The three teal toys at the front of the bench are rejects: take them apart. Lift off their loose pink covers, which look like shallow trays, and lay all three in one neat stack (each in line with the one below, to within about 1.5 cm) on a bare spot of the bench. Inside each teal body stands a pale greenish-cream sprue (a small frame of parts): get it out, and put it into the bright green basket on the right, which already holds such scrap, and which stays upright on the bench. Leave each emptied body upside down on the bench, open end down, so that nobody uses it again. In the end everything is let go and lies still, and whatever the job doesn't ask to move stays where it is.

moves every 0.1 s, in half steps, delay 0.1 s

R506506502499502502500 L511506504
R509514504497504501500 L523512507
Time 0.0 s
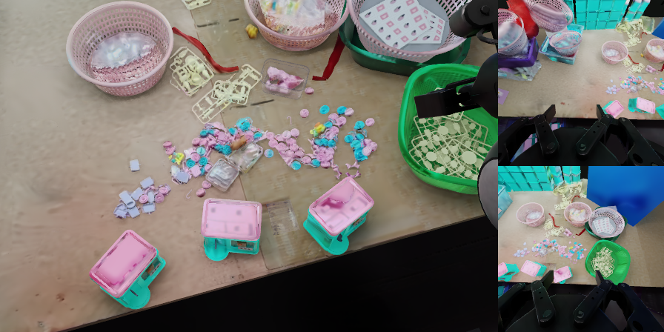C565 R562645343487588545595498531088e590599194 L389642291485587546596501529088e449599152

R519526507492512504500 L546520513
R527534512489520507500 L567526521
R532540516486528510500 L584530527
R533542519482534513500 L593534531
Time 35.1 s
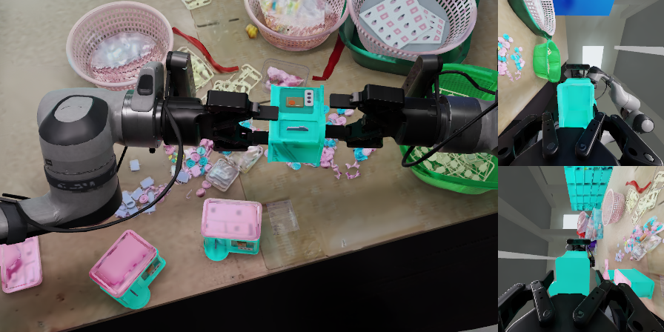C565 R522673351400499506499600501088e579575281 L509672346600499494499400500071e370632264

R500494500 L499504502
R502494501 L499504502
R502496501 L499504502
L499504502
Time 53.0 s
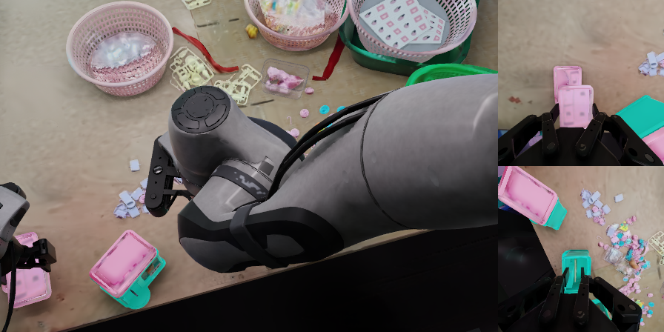C565 R483716325501600500507500600028e556574272 L397730302500600501595500530072e420574233

L492508510
L495506509
L495506509
L495506507
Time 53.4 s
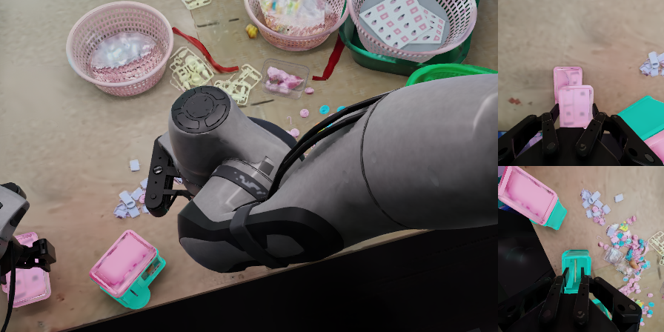C565 R483716325501600500507500600028e556574272 L397731302500600501596500529072e419574234

L498506506
L499504502
hold
hold
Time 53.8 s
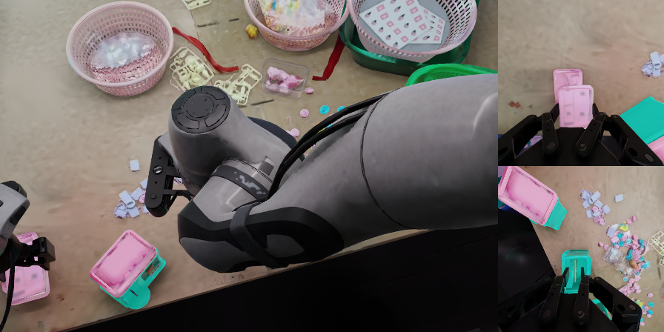C565 R483716325501600500507500600028e556574272 L396732303500600501596500528072e418575235

L503496497
L501496496
L501496496
L501496496
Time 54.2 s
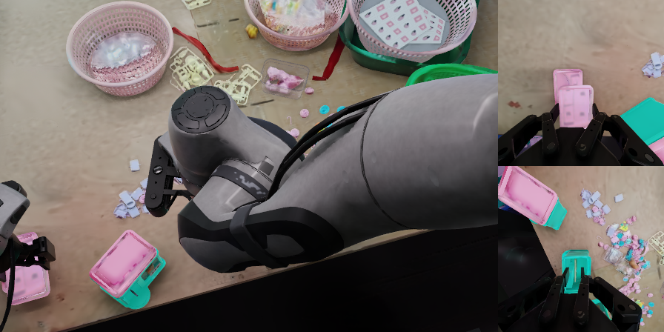C565 R483716325501600500507500600028e556574272 L396732303500600500596500528072e418575235

L501496496
L501496496
L501496496
L501496498
L503496499
L503496499
hold
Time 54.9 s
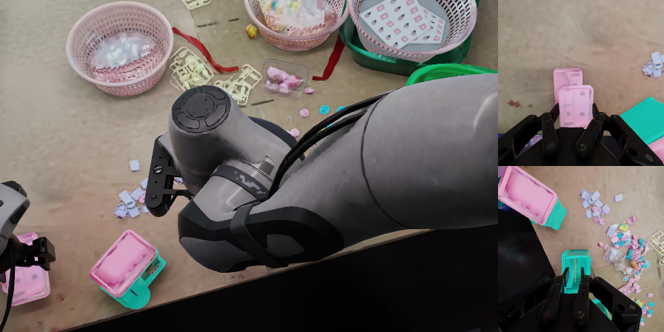C565 R483716325501600500507500600028e556574272 L396732303500600500596500528072e418575235

hold
hold
hold
hold
R498506499499500502484 L492504505
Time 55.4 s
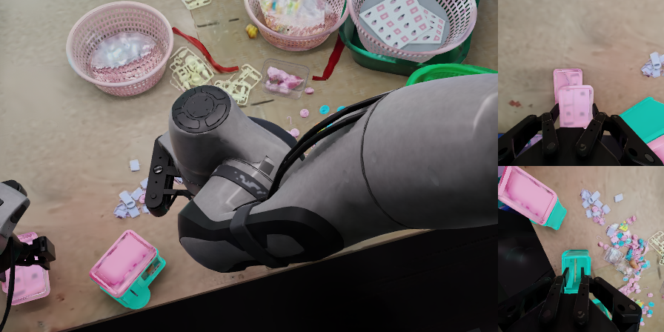C565 R483716325501600500507500600028e556574272 L396731303500600500596500528072e418575235

R496512499499500502484 L484506513
R496520499500500500486 L471512525
R497526497 L458518538
R499530497 L455530541
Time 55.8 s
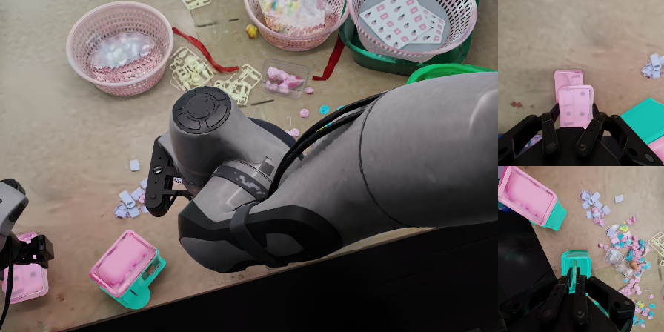C565 R482717325500600500507500600012e556575273 L395731305499600501596501528072e417575235

R499530497 L457542540
R499530497 L467548530
R501528498 L476548523
R502520501 L485540518
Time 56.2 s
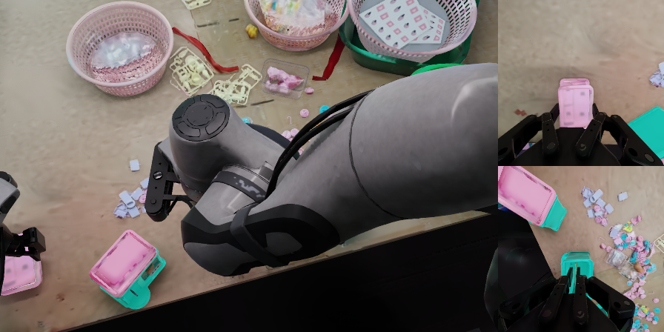C565 R482721324500600499507501600012e554576276 L390733308499600500596501528072e414577239

R502514501 L487530517
R502508501 L489522517
R502504501 L490516515
R501504503503502499506 L490516515
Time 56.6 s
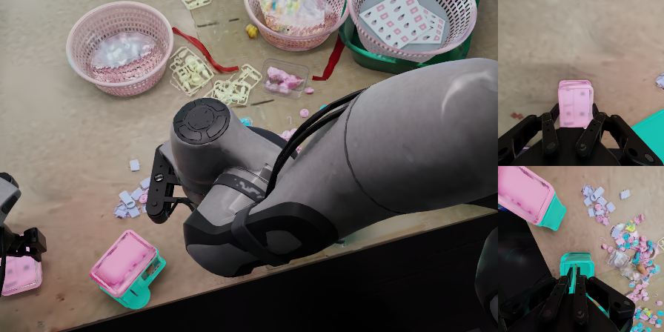C565 R482723324500600499507501600012e554577278 L390736308500600499596500528072e412579242

R501504503503502499506 L491516514
R502504501500500500505 L493516514503498499516
R501504498 L496514511503498499516
R499506497 L499510508500498500516
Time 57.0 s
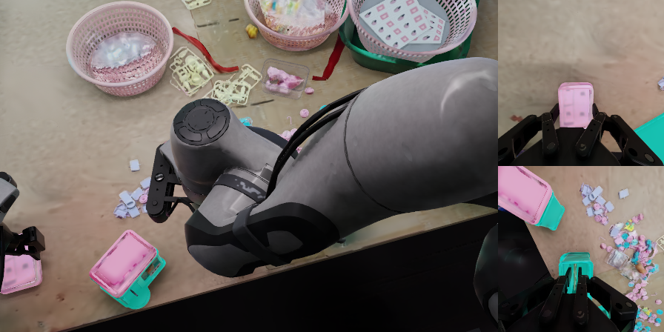C565 R482723325500600500508500600018e554577278 L389737309500600499596500529075e411579244

R499508497 L500504504500500500510
R499512497
R500514500 L502496501
R500516500 L503490499
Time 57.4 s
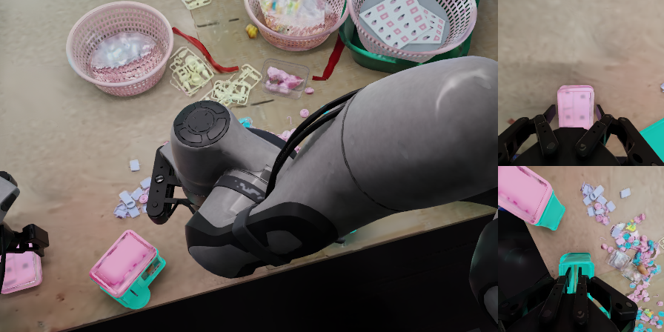C565 R482724324500600500508500600018e553577278 L388739310500600500596500529088e410580245

R500518500 L503484497
R500514500 L503474497
R500512500 L504462495
R500506500500502500482 L511448493
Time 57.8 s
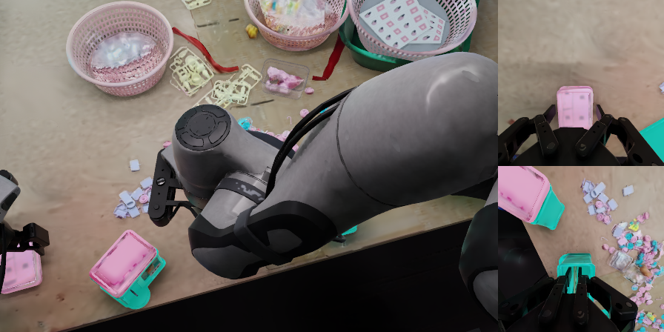C565 R482727324500600499507501600018e552578281 L388738311500600500596500529088e410580245

R500502500502502501482 L519438488
R499500502502500501484 L532430482
R500500500500500500494 L543426478
R508498501 L551428472
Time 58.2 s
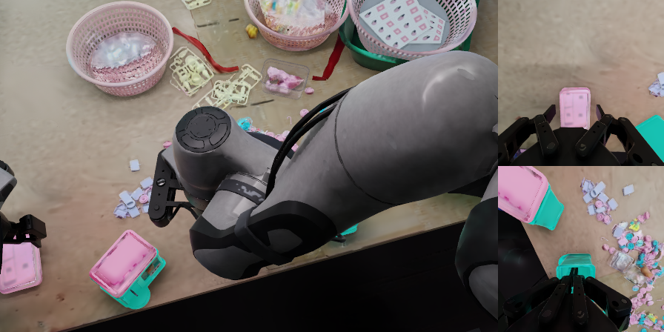C565 R482727324500600500508500600003e552578281 L389732313499600501596501529088e413578241

R515498501 L555432467
R519494501 L560438465
R522490500 L563442464
R524482498 L565446464
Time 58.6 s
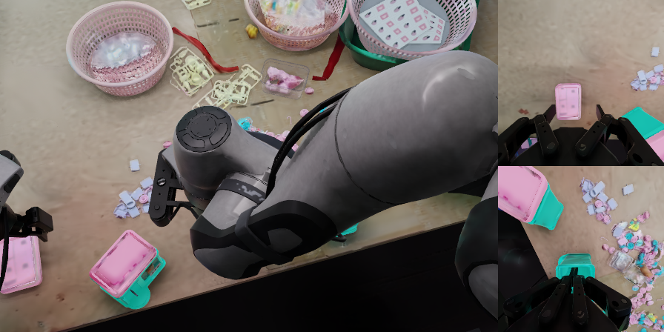C565 R482727325500600500508500600003e552578281 L395723313499600501596501528088e419574234

R524474498 L567450465
R523460496 L568454466
R524446494 L568456466
R525434490 L570460468
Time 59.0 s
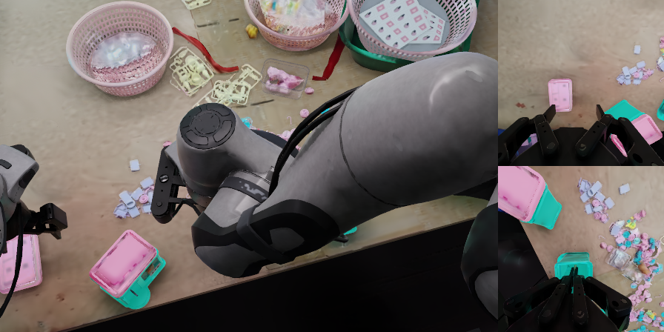C565 R483726325499600500510500600003e553577279 L404717313499600501596501528088e425572228

R526426488 L569464470
R525424486 L570468473
R525424486 L572472474
R523426485 L571476475
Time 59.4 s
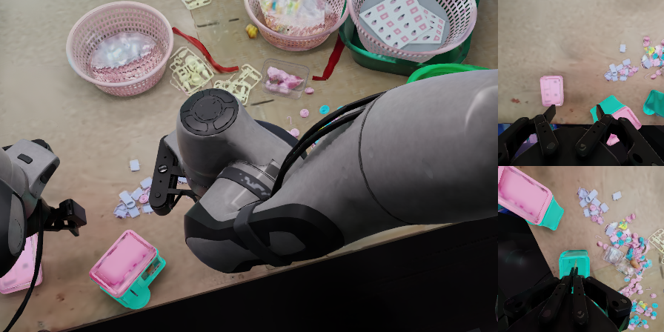C565 R483719326499600500510500600003e556575273 L412714313499600501596501528088e429571223

R522428487 L570478477
R533420493 L574484481496496499500
R544412497 L578486485496494499500
R549414501 L572490484494494498500
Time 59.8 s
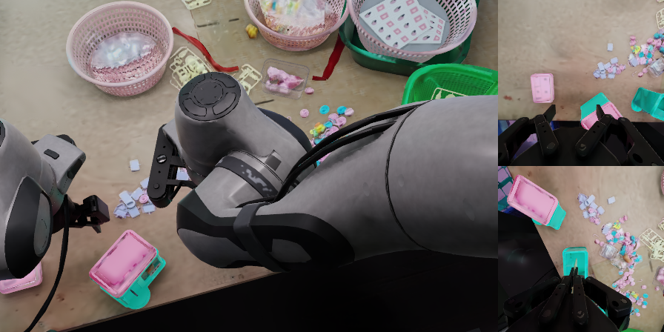C565 R485708326499600501510499600003e559572264 L423711314499600502596501528088e432571221

R566428512498500499497 L571490488495484496500
R581446518498502499497 L567490491495476496500
R582464516496504500497 L560490493495476496500
R590480517495510502497 L562492495494470498500
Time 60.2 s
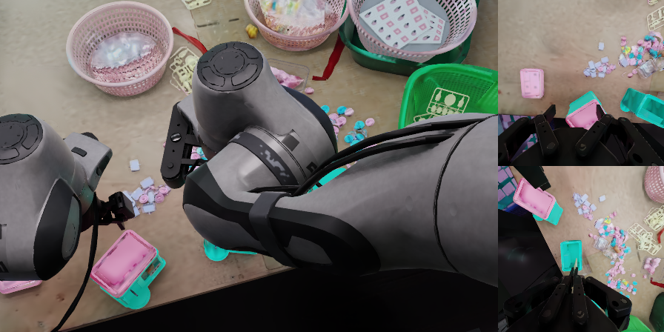C565 R493698330500600502512498599003e564571255 L433711315499600502594500534088e433571220

R594488516494516504497 L563494496494466498500
R581492511494516504497 L555496495493468495500
R585492513494518504497 L556498498493468495500
R586490515493522506497 L558500498493464495500
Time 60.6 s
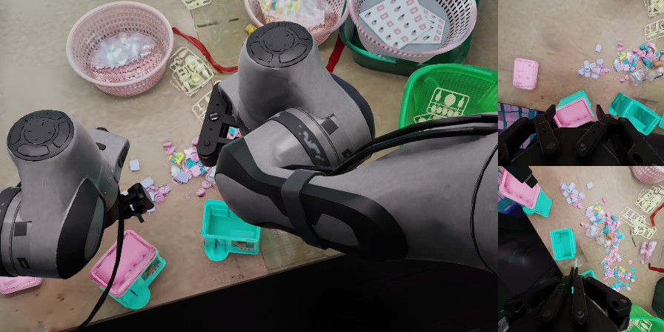C565 R505697335499600501521499598003e567571252 L441710316498600503588500548088e435571221

R575490511495520507497 L553502496493468497500
R579490512495522507497 L556502498493466497500
R582492514495522507497 L558502498493464497500
R571492510495520507497 L549500499493470497500
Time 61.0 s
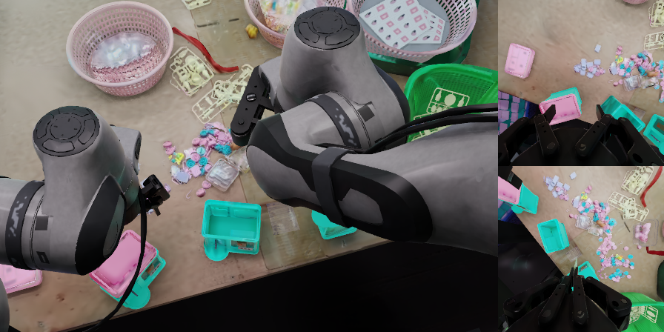C565 R516697340498600500534501594003e568571250 L448710317499600503578498563088e435572222

R576492514495522509497 L549500499492468499500
R578492514495524509497 L551500500492466499500
R569492511495520509497 L545500500491470501500
R573492515493522508497 L549500499493470502500
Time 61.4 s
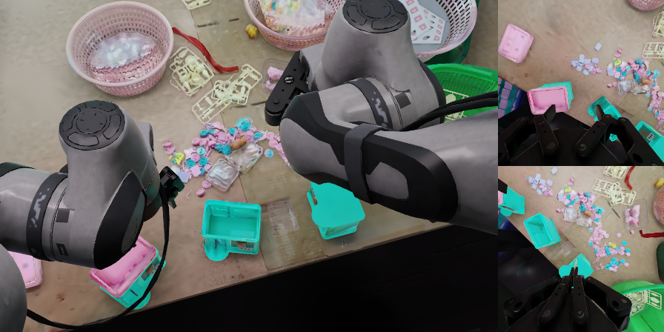C565 R527697344496600500547502588003e570571250 L456710319500600503566497575088e435572225

R575492515493522508497 L553502501493466502500
R566492512493520508497 L545502500494470500500
R570492513493522508497 L547500500494468500500
R571494516493524508497 L549500501493466502500
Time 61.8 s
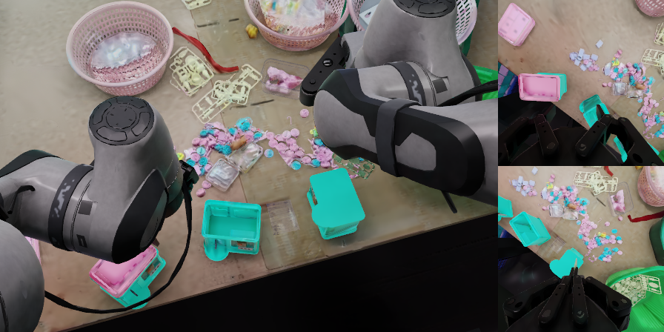C565 R539697349494600499558504581003e571571250 L464710320501600503553497585088e435573228

R559494514493520508497 L542500501493472502500
R564494518492522510497 L549500501493470502500
R566494523490526509497 L551502502493466502500
R556494521490522509497 L544502502493470502500
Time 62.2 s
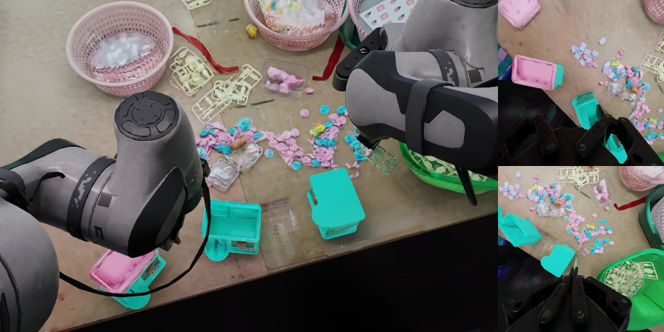C565 R548697352492600500566506575003e572570251 L470710321501600503541497591088e435573231

R560494527490524509497 L546504502493470502500
R563496530489526511497 L550506504493466502500
R554496527490524509497 L542506503493470502500
R559496531488526510497 L544516502493474502500
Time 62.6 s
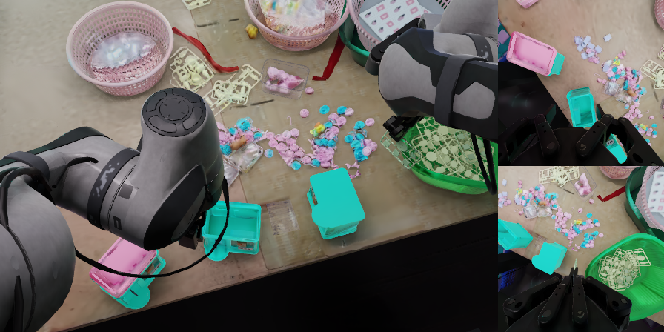C565 R561697356490599499576509564003e573570254 L478710323501600503522497597088e435575236

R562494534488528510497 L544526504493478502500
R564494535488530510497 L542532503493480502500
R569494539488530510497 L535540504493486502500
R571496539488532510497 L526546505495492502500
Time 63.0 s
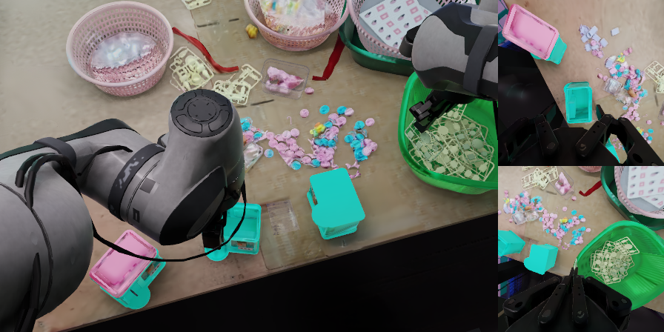C565 R571697360488599498583512554003e574571259 L484713324501600502512498599088e435576241

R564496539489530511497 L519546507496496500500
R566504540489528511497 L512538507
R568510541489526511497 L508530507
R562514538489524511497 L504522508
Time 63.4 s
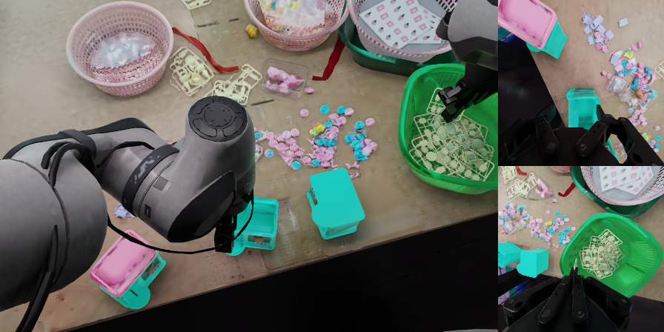C565 R585697366485599497591515539003e577571266 L488720324500600500508500600088e434580248

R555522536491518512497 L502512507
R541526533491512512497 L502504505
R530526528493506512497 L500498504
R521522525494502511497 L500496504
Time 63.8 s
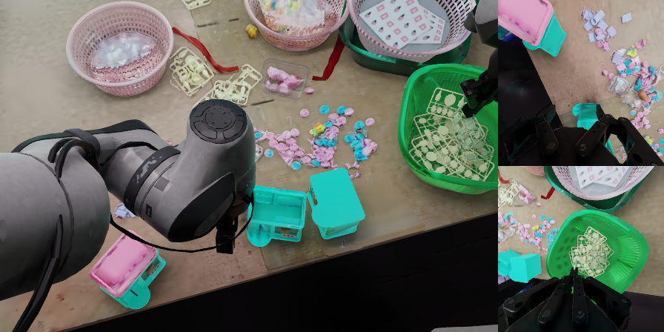C565 R595701370484599495594517529003e579573274 L488723324501600499508501600088e434581251

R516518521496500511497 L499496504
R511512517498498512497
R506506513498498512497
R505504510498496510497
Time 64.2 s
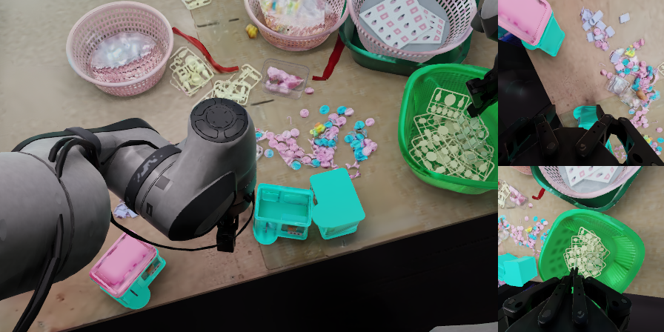C565 R599705373483598494595518526003e581575280 L488722325501600500508500600088e434581251

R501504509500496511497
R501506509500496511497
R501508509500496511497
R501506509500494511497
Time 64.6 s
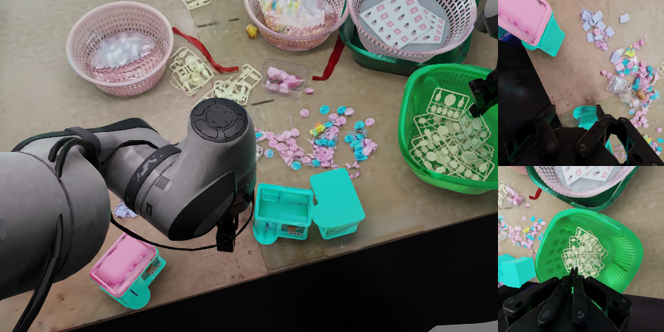C565 R601706373482598494595519526003e581576282 L488722325501600500508500600088e434581251

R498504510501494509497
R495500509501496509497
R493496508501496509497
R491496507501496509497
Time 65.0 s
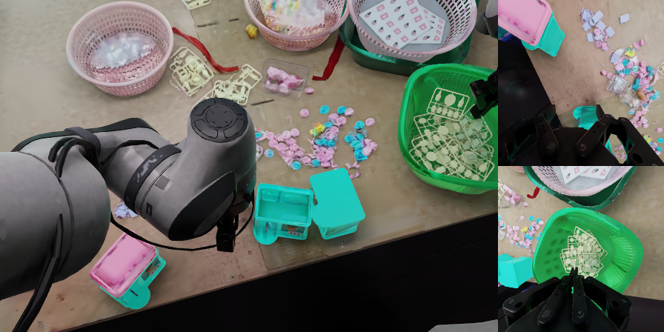C565 R602708374482598493595519526003e582576284 L488722325501600500508500600088e434581251

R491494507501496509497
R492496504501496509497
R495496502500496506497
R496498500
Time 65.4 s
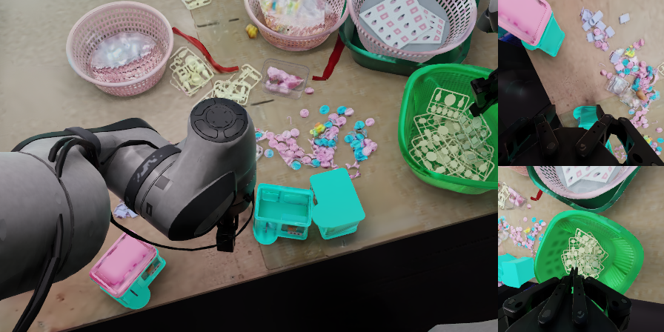C565 R601707375480598494594521527003e582577284 L488722325501600500508500600088e434581251

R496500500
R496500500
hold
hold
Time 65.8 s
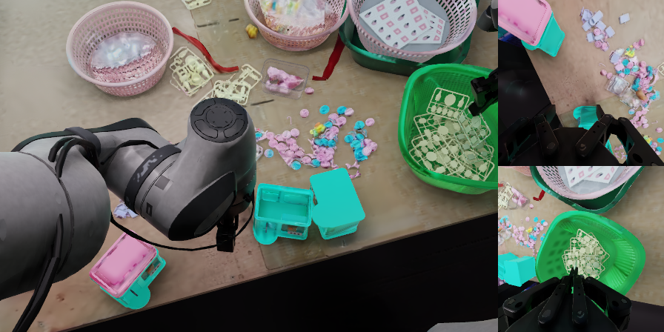C565 R601707375478597493593523528003e582577284 L488722325501600500508500600088e434581251

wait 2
L503490499
L506480500
L525474507
L543470510
L565474516497502501500
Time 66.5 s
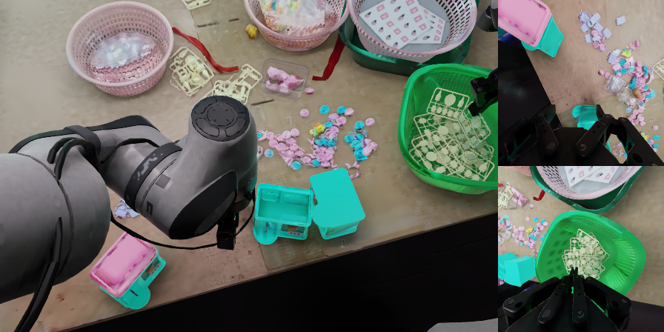C565 R601707375478597493593523528003e583577284 L489720326500600501509499600088e435581250

L580480519
L585494523
L579508528494502500500
L563518526494502500500
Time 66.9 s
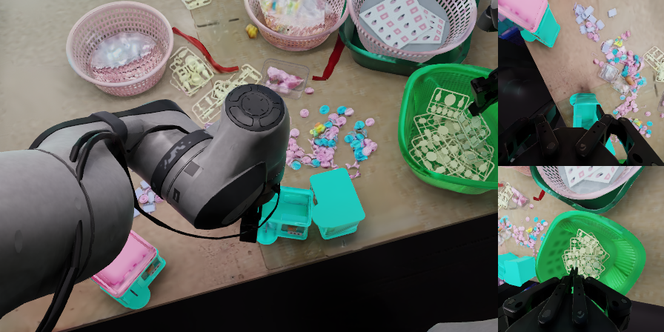C565 R601707375478597493593523528003e583577284 L499715327499600502510498599088e438582251

L552526526494500498500
L542530524494500498500
L537530522
L532526518
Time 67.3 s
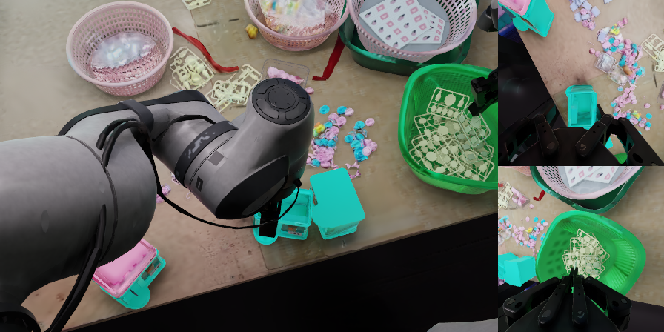C565 R601707375478597493593523528003e583577284 L506716330500600502511498599088e440584255

L528524517
L523524513
L517526511
L515528510
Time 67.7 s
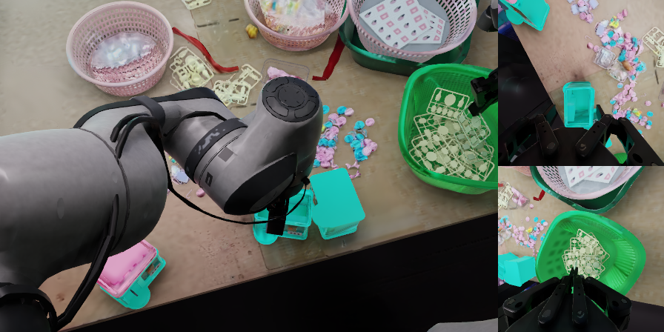C565 R601707375478597493593523528003e583577284 L509719331500600502512498599088e441587258

L514528509
L512524509
L510520508
L509516510
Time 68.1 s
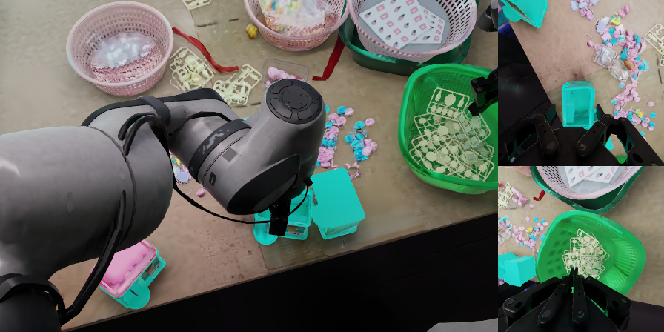C565 R601707375478597493593523528003e583577284 L510721331500600501512499599088e442588260

L509512510
L509512510
L508512507
L505510504
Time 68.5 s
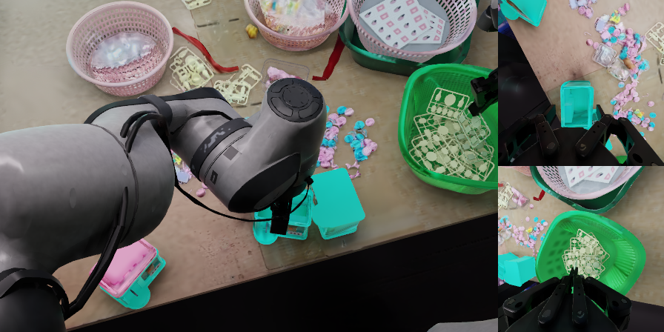C565 R601707375478597493593523528003e583577284 L511722332500600501511499599088e442589261

L502506501
hold
hold
L498494499
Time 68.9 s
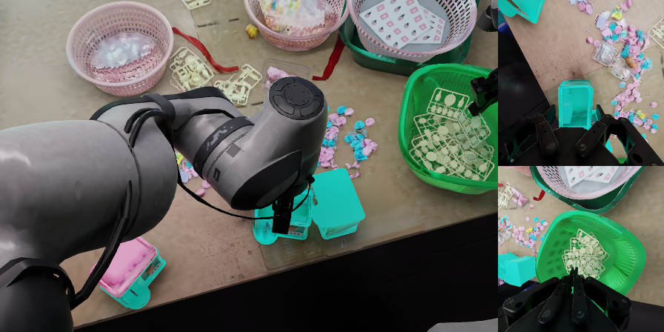C565 R601707375478597493593523528003e583577284 L511723333500600500511500599088e442591262

L499496497
L499496497
L497496497
L497496497
L496496499
L496496499
L496496499
L496496499
L497498497
L497498497
L497500497
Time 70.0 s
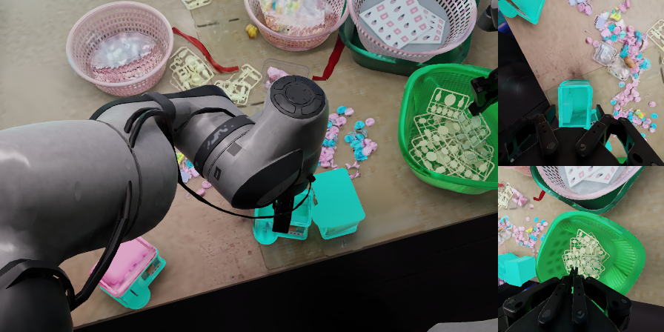C565 R601707375478597493593523528003e582577284 L512722333500600500511500599088e442590262

L497502497
L498502495
L497502497
hold
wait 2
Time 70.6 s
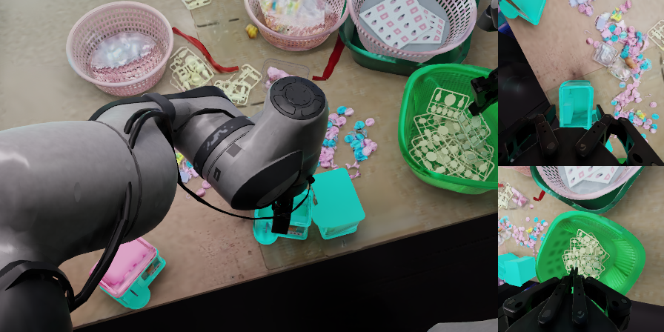C565 R601707375478597493593523528003e582577284 L511723332500600500511500599088e442590262

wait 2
R501512498 L503502499
R501524498 L503504499
R501544498 L503506499
R501560503 L503508499
R504570508 L504510501
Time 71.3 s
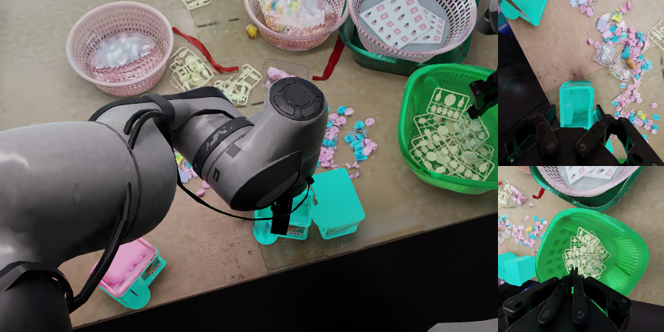C565 R601709374478597492593523528003e583577285 L511723332500600499511501599088e442590262

R502574511 L506512502501502498500
R501566513 L507514503
R499554515 L507516503501504498500
R499538515 L509518505
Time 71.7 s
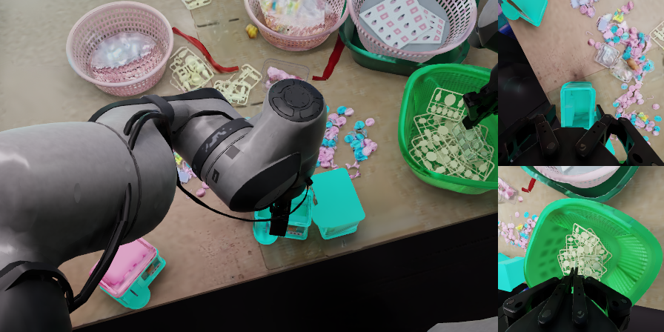C565 R601717373479597491594522527003e583579289 L510723332499600499511501599088e442590262

R499524515506498502497 L511520506501506498500
R499516515507498503525 L512520509503506499500
R498514516507498503525 L512518509503506499500
R499514515506498502524 L514518509501506496500
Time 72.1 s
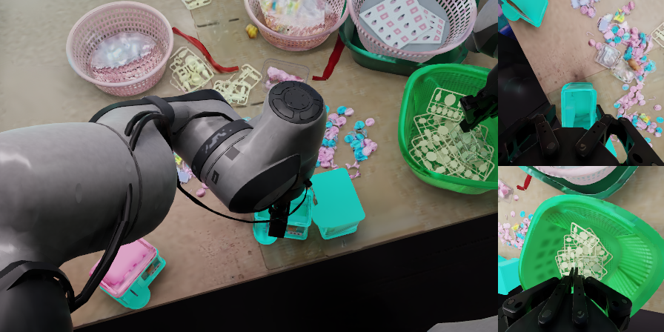C565 R601719373480598491594522526009e584580291 L510724331498600499512501599088e442590262

R498514512505498504515 L514516509
R501506509503498503505 L514516509501504496460
R502496507 L514516509501504496460
R504474506 L512514509501504496460
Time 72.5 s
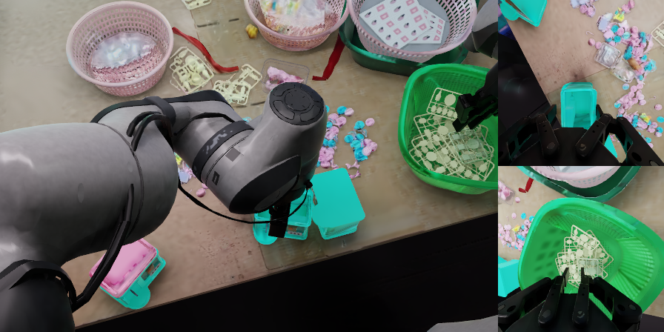C565 R601720374479597493594523527028e584580291 L510725331499600499512501599079e442590262

R506454507 L510512508501504498460
R501430503 L501502503501502498460
R495410496 L496498500501502498460
R480404484497504507500 L484486498501502498460
